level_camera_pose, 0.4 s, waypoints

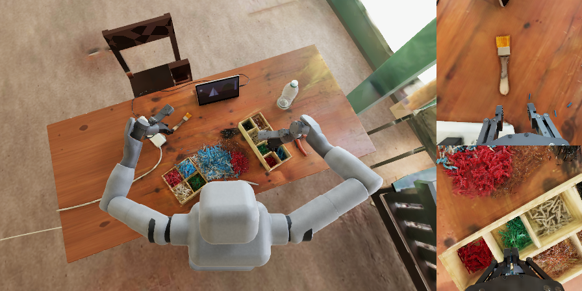R 264 1182 383, -39 92 -3, -8 1 100, 3. L -254 1159 483, 32 86 39, 77 0 -64, 37. Camera 1271, 0 95 31, 100 0 0
R566796346461592497492501600003 L437790371532586539577500436037

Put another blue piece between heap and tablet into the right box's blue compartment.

R578796344464592486464500593000
